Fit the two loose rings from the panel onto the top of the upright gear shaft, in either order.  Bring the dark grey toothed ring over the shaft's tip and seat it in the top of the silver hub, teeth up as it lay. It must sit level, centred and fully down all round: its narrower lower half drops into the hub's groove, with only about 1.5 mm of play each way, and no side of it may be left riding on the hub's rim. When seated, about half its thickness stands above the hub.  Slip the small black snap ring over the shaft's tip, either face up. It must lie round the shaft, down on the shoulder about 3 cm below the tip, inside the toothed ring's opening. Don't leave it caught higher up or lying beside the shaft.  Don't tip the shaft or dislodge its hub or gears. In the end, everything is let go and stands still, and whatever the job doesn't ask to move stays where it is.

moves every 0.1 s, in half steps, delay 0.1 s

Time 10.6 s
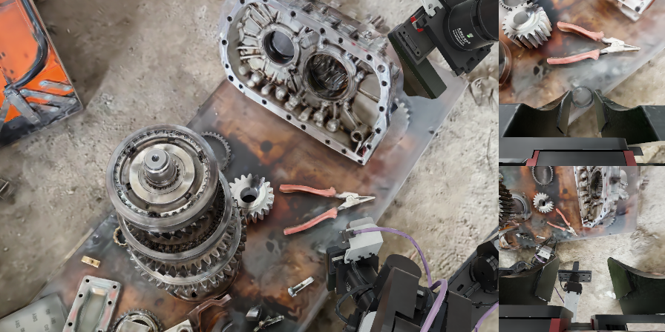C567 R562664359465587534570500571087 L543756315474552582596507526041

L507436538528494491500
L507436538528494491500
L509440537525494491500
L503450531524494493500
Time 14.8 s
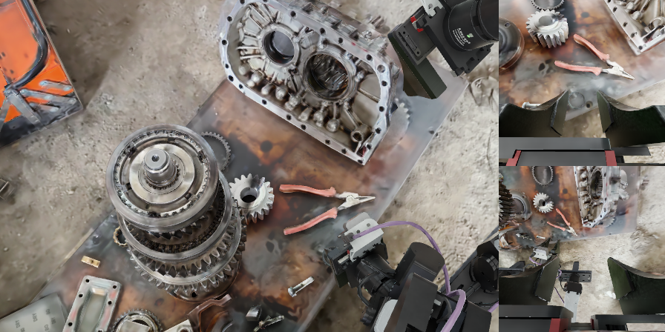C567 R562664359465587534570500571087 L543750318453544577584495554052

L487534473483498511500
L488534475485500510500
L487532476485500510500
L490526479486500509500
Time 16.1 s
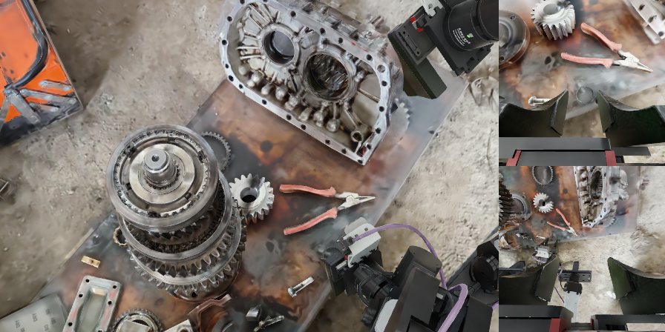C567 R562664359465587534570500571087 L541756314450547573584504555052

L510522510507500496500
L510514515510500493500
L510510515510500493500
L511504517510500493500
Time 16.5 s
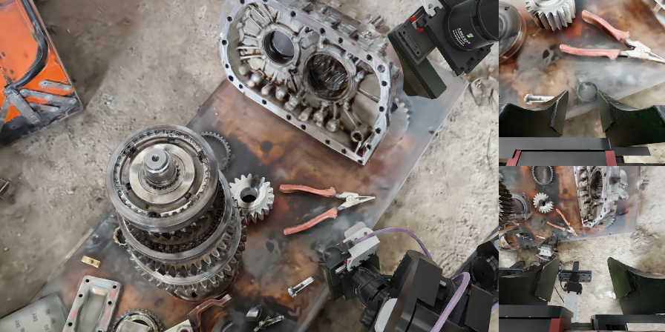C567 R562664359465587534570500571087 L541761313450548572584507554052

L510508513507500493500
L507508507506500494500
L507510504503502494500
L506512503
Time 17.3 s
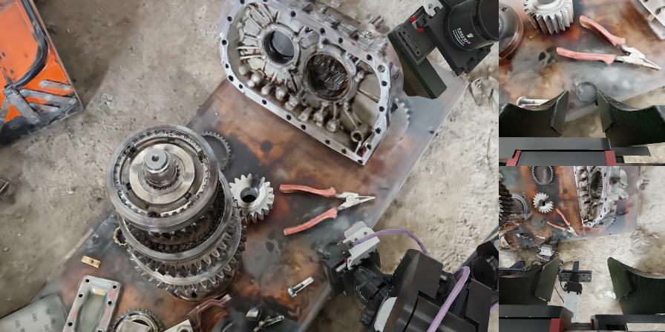C567 R562664359465587534570500571087 L542761316449545574583503556052

L506512497
L506512497
L504512496
L504510496
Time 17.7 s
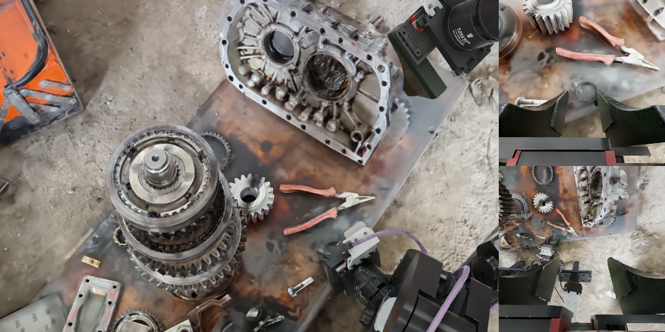C567 R562664359465587534570500571087 L542761316449544574583502556052

L503510494
L501510496
L501506496
L503500494
L503496494
L503492494
L503488497
L503484497
L501480496
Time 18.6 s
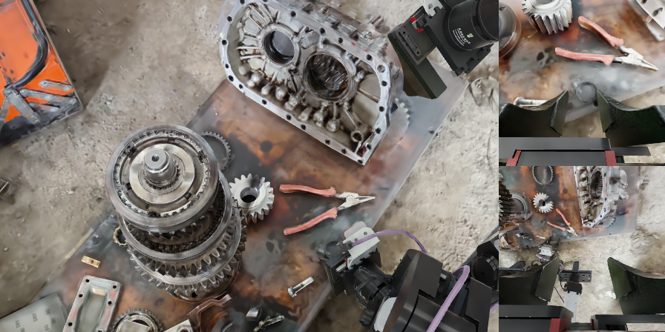C567 R562664359465587534570500571087 L542761316450544574583501555052

L501476496
L499474496
L496472496
L493472499
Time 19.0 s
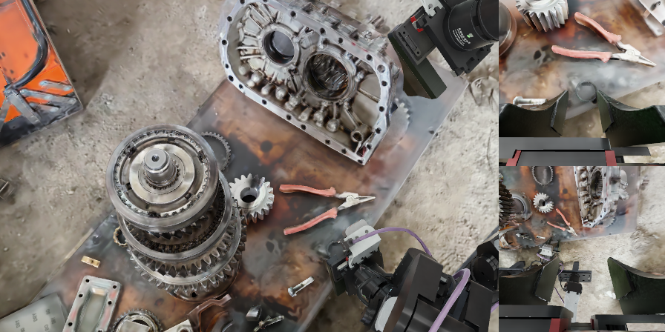C567 R562664359465587534570500571087 L543761316453548574585502553052

L493474499
L492474500504496501500
L492474500506496503500
L492474500506496503500
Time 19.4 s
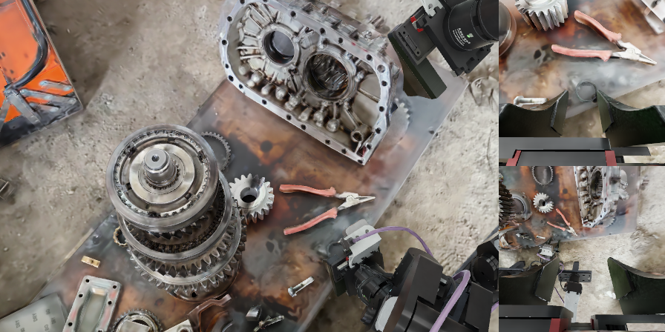C567 R562664359465587534570500571087 L543761315453549574585503553052

L493476501507496501500
L494478506507496501500
L496484507507496501500
L494490503504496501500
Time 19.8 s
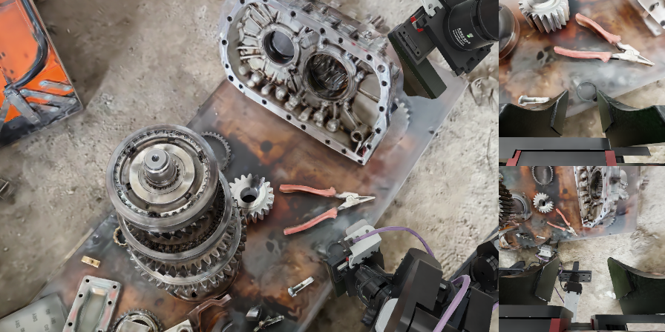C567 R562664359465587534570500571087 L543759315453548574585502553052

L494494503
L496494501
L499496501
hold
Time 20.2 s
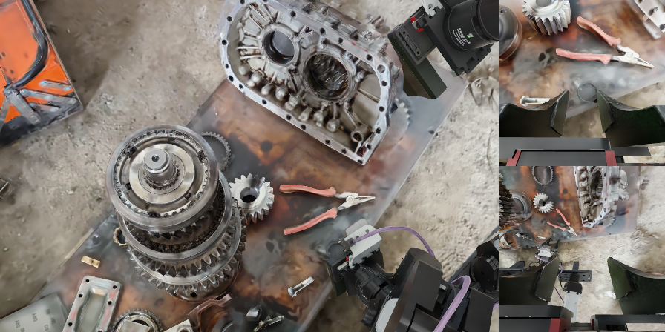C567 R562664359465587534570500571087 L543758315452547574584502554052

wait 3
L503502506
L506502511
L510504515500500500507
L514504520501500499507
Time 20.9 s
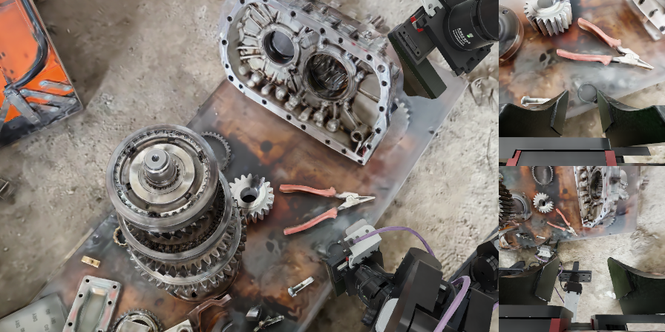C567 R562664359465587534570500571087 L542758315451547574584502554053

L513506518501500499505
L507512513
L503518506
L503520506
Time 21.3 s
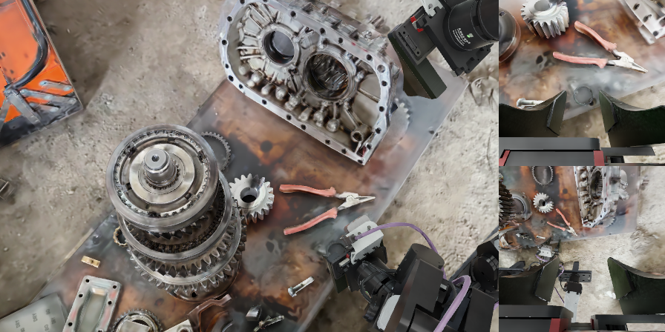C567 R562664359465587534570500571087 L544757317452546574584500554058

L503524506
L501526504
L504524504
L506522506
L506520508
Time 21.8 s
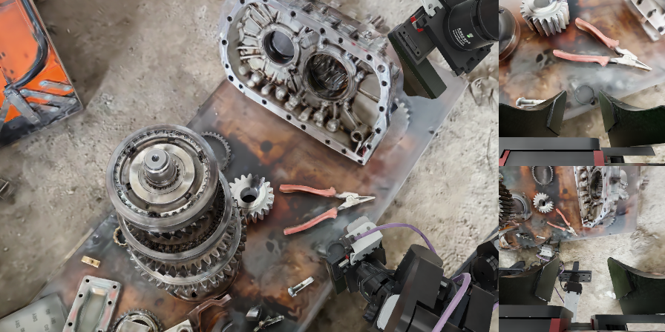C567 R562664359465587534570500571087 L543759316451547574584502554058

L504520510
L506518511
L507516513
L509516514
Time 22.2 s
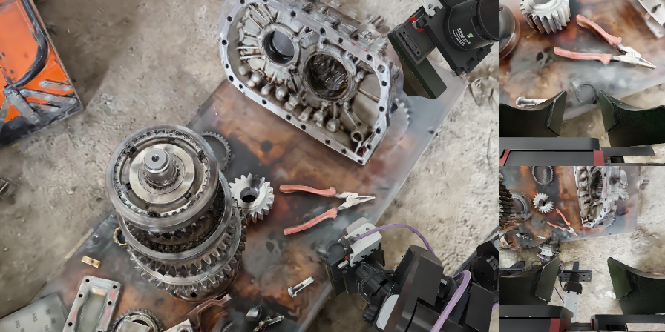C567 R562664359465587534570500571087 L543760316451547573584503554058

L509516514
L510516513
L509516511
L507514513
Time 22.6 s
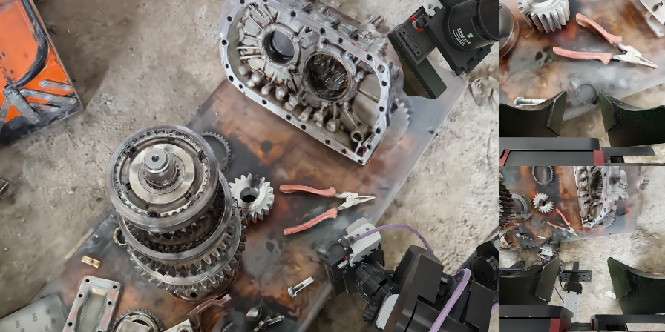C567 R562664359465587534570500571087 L543761316451547573584503554058

L507512513
L507510513
L507512513
L506510508
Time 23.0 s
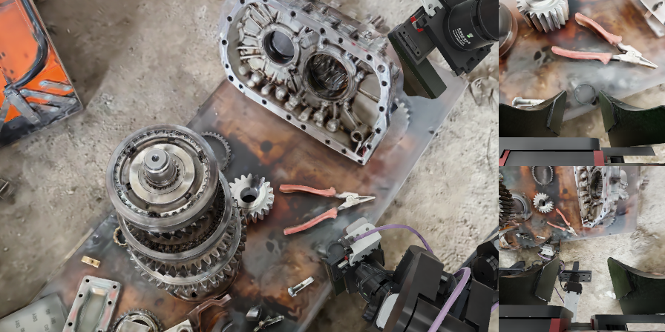C567 R562664359465587534570500571087 L543762317451547573584503554058

L504506504
L503506500
L501506499
L500504497
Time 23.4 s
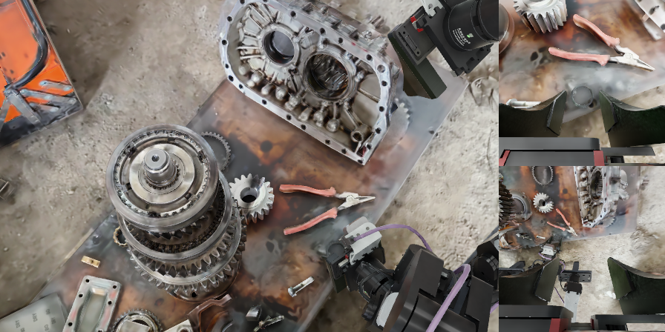C567 R562664359465587534570500571087 L544762318451546574584501555058

L500504497
L500504497
L501504496
L501504496
L500504497
L500504497
L500504497
L501504496
L500504497
L500504497
L500504497
L501504496
L501504496
L500504497
L500504497
L500504497
L499504496500500497494
L496504496503500494494
L496504496503500494491
L499504496503502494494
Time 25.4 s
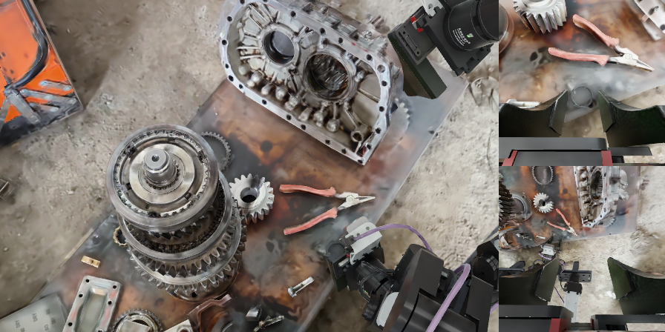C567 R562664359465587534570500571087 L544762318451546574584500555053

L500504497
L500504497503502494500
L501504499
L501504499
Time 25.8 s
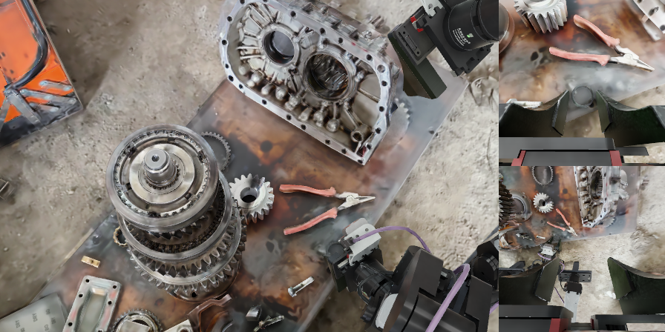C567 R562664359465587534570500571087 L544762318451545575584500555049

L501506499
L501506499
L501506499
L501506499
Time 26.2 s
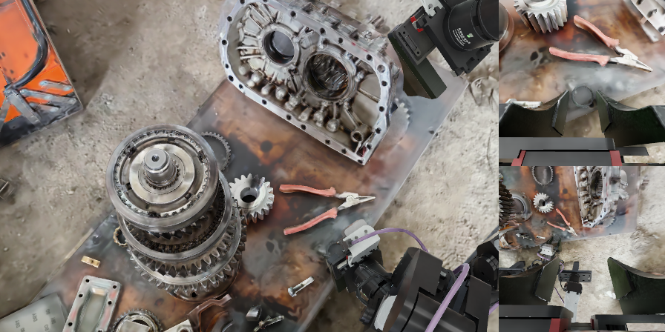C567 R562664359465587534570500571087 L544762318452545575584498555049

L501506499
L501506499497500500500
L501506499496500501500
L501506499496500501494
L501506499496500501494
L501506499496500501488
L503506500496500501488
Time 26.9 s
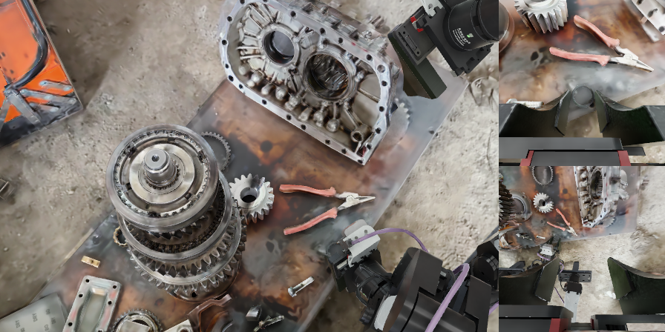C567 R562664359465587534570500571087 L543762318452545575584498555042

L503504500496500501488
L503506500496500501488
L503504500497500500494
L504504501497500500494
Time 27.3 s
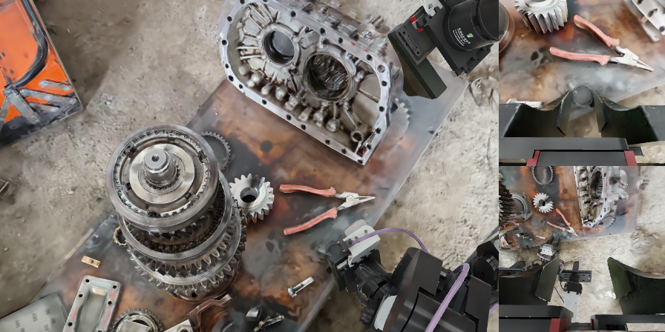C567 R562664359465587534570500571087 L543762318452545575584498555040

L504504501497500500494
L504504501497500500504
L503504500
L501504499
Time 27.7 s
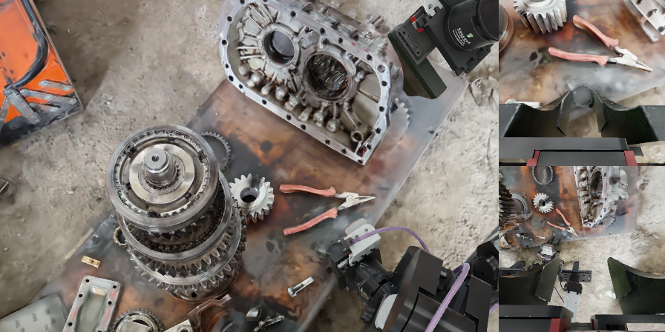C567 R562664359465587534570500571087 L544762318452545575584498555040

L500504497
L500504497
L500504497
L500504497
L500500497
L500498497
L500494497
L501490496
L500486494
L499482496
L499478496
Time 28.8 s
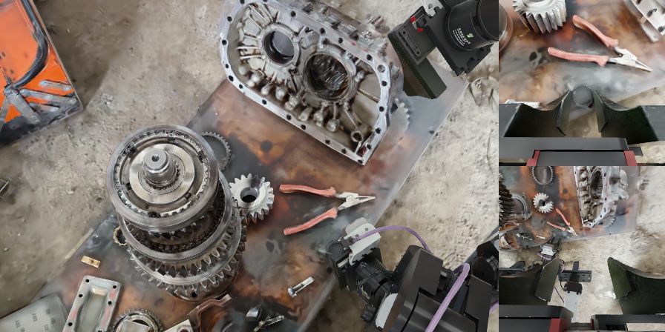C567 R562664359465587534570500571087 L544762318452545575584499555040

L499476496
L499476499
L497476500
L496476501
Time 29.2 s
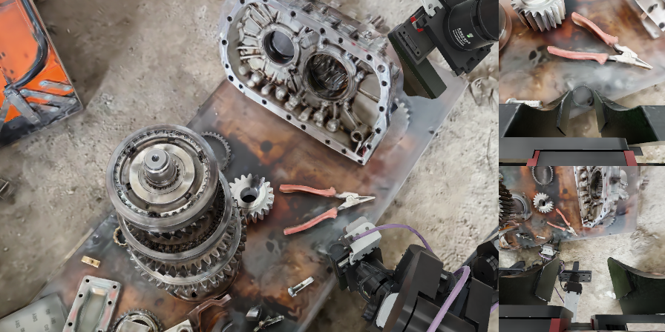C567 R562664359465587534570500571087 L544762318453547574584499554040

L496476501
L494476503
L496478501
L494480503507498501500
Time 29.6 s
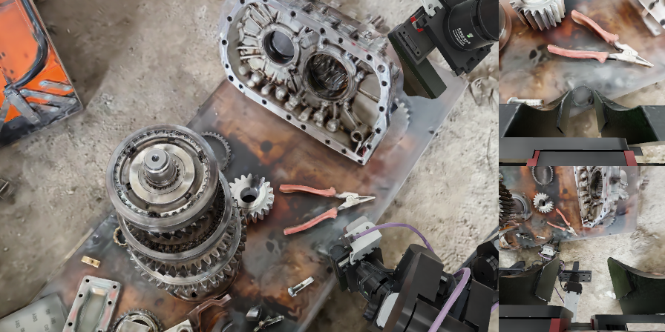C567 R562664359465587534570500571087 L544762317453549573585501553040

L496480507507498501500
L496482510508498500500
L500484511508498500500
L499488510507498501500
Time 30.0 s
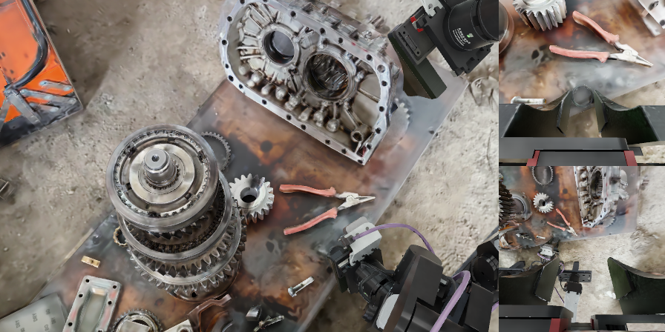C567 R562664359465587534570500571087 L544761316453549574585501553040

L499490507507498501500
L499490507507498501500
L497492506
L497496503
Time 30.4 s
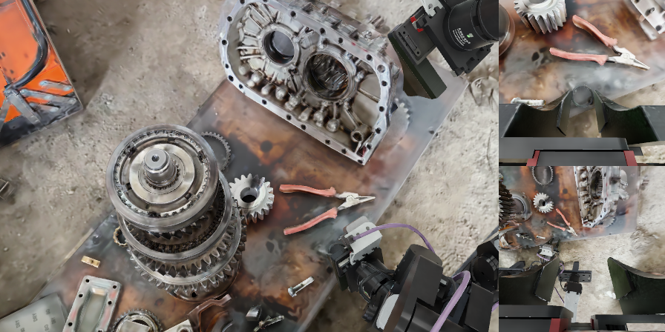C567 R562664359465587534570500571087 L544760317453547574584499554040

hold
hold
hold
hold
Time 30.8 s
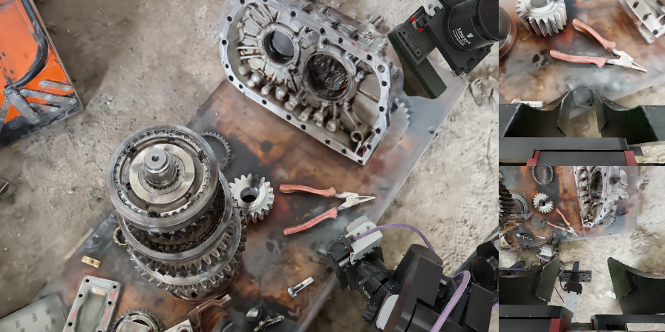C567 R562664359465587534570500571087 L544759318452546575584499554040

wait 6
L501490499
L501476499
L499446499
L494422497
L484398490
L472388480490500504500
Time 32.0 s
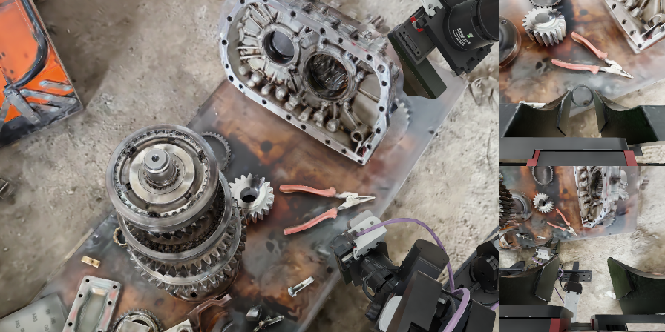C567 R562664359465587534570500571087 L545748319454544577584494554040

L453388471486500509500
L443394467482500510500
L440404464479502510500
L446406464476506510500
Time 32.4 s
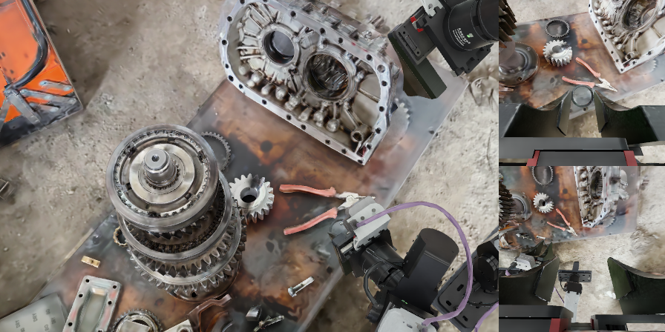C567 R562664359465587534570500571087 L539725318452540578583492555040

L452398469479506507500
L457386478482508504500
L459382479483508503500
L457384478483508503500
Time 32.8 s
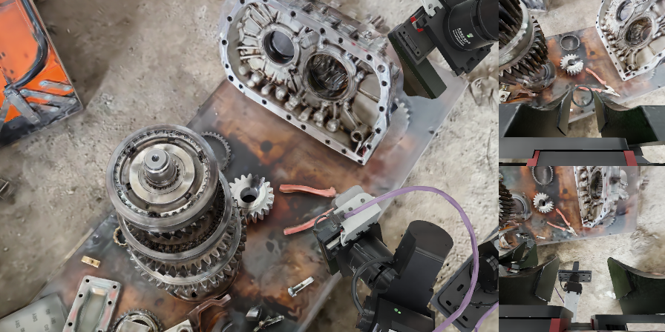C567 R562664359465587534570500571087 L531706315450541576582495557040

L457386475483510503500
L459386474483510503500
L459384474484510502500
L459382474484510502500
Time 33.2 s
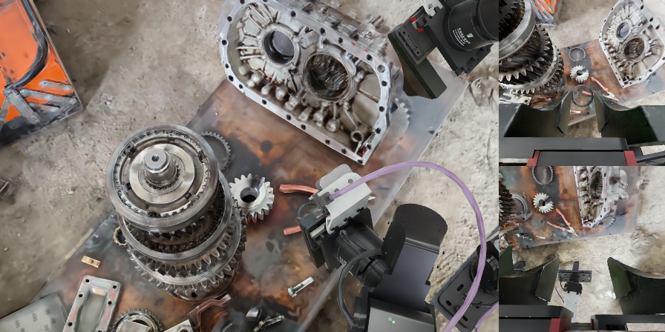C567 R562664359465587534570500571087 L523688314449541576582497557040

L457382472486510500500
L459382471487512502500
L460384469489512500500
L462386471489514500500
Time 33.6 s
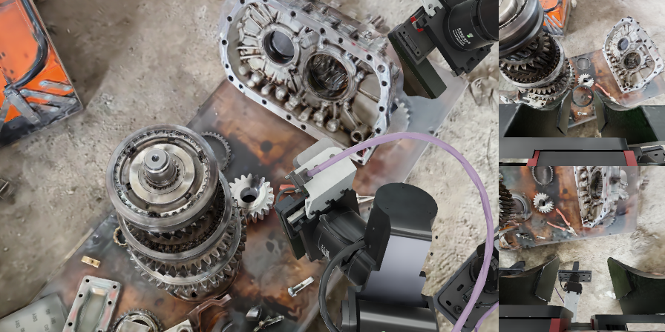C567 R562664359465587534570500571087 L513663311448540575581498558040

L460390475487514499500
L462396479484514499500
L459404479484514499500
L457406478486516497500
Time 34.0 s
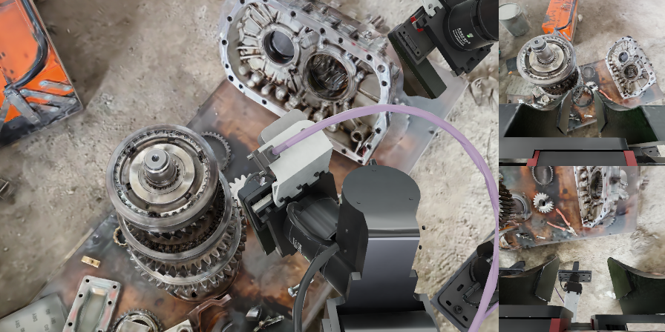C567 R562664359465587534570500571087 L504643308446539575581499559040

L452422472486516497500
L450434474487518496500
L449470481486520494500
L446494492487520493500
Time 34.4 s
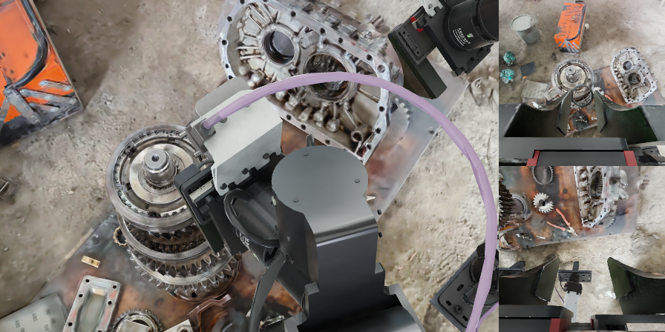C567 R562664359465587534570500571087 L490624303443538573579501561040

L456520516486522492500
L464524537491522492500
L478522551497522494500
L482516552501518496500
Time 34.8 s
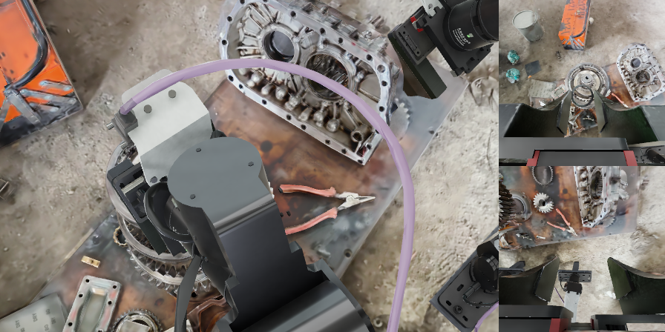C567 R562664359465587534570500571087 L479626303446545571581503559040

L486506551506514497500
L482502552507512499500
L481500548508510500500
L483496543510510501500
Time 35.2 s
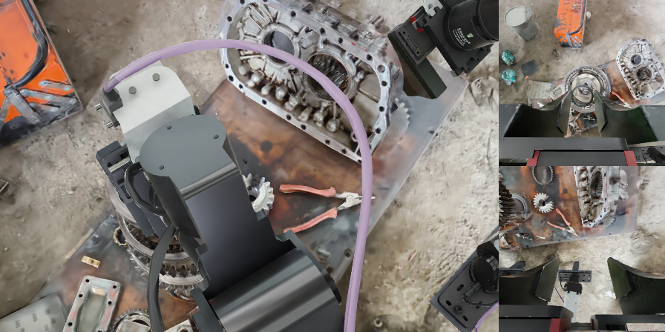C567 R562664359465587534570500571087 L476630308449548572582503556040

L489490537510508501500
L492492534510508501500
L493492530508508500500
L496492527508508500500
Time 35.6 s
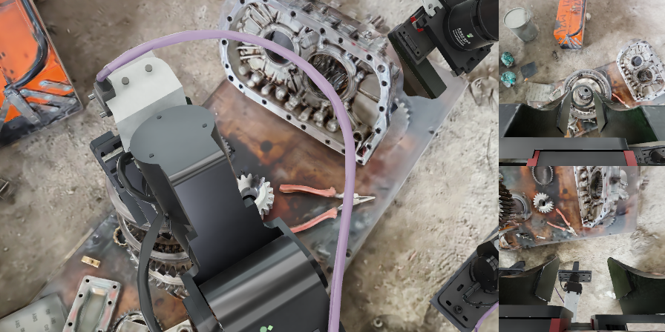C567 R562664359465587534570500571087 L475630311449547572583503556040

L497492525508508500500
L496492524507508499500
L497494523507508499500
L497494523507508499500
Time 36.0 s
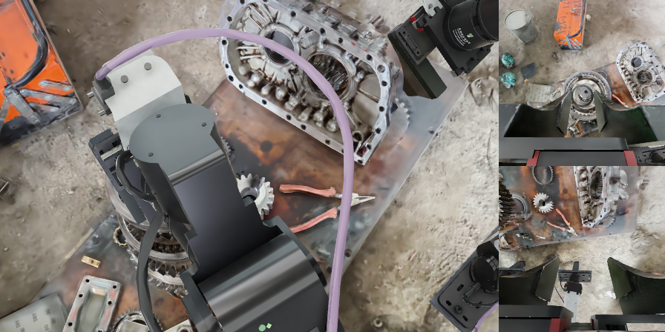C567 R562664359465587534570500571087 L474630311449547573583503556040

L499490518508508500500
L500488511507506501500
L500492506
L501496501
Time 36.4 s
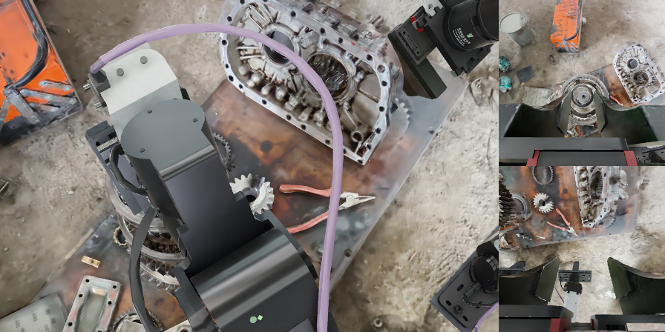C567 R562664359465587534570500571087 L474630314452545575585501553040

hold
hold
hold
L501508499
L503514500
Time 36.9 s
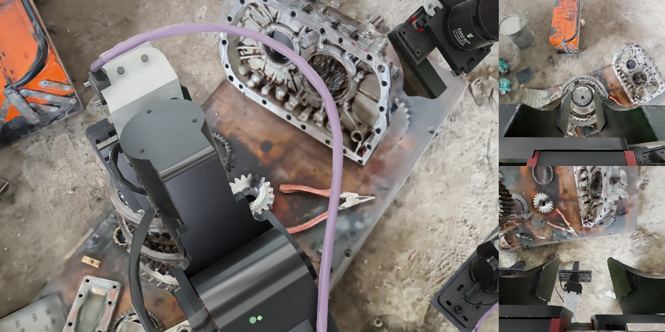C567 R562664359465587534570500571087 L474629314452544576585501553040

L504520499
L510512493
L514496489506498503500
L513494487506498503500
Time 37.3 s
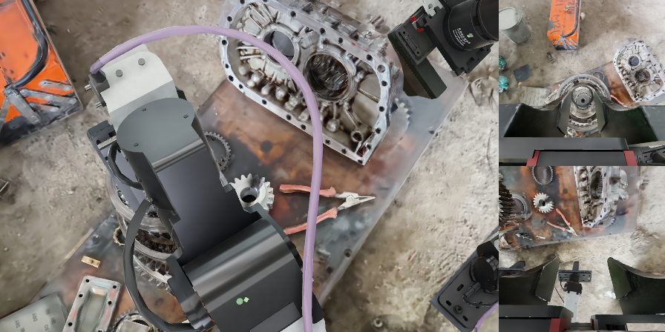C567 R562664359465587534570500571087 L473635316453547575585501553040

L511498491
L510502493
L511506491
L510510490
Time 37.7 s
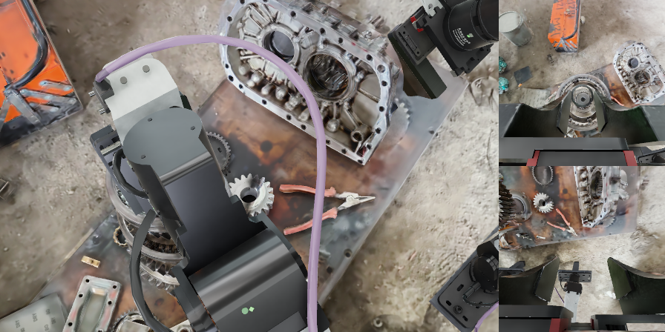C567 R562664359465587534570500571087 L474635315453544576585501553040

L510514490
L511518491
L511524491
L511530491493498496500
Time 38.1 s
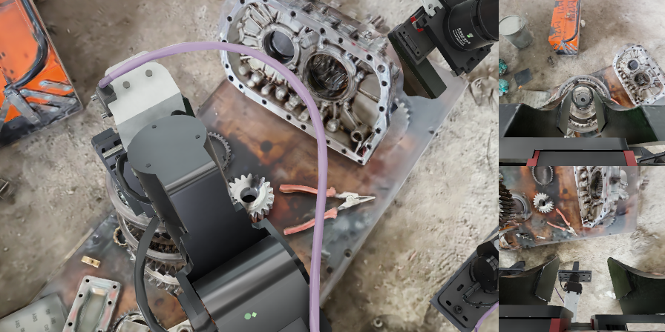C567 R562664359465587534570500571087 L473635315452542577585501553040

L510536490491498494500
L510542490490498493500
L510542490489498492500
L511546491486498492500
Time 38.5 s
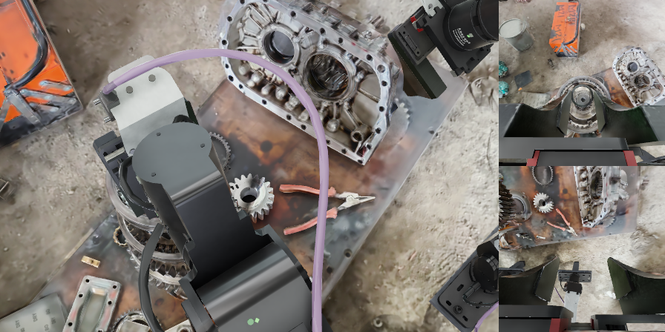C567 R562664359465587534570500571087 L474635315451539578585501553040

L511552491484498490500
L511556491483498489500
L510560490483498489500
L510562490481498487500
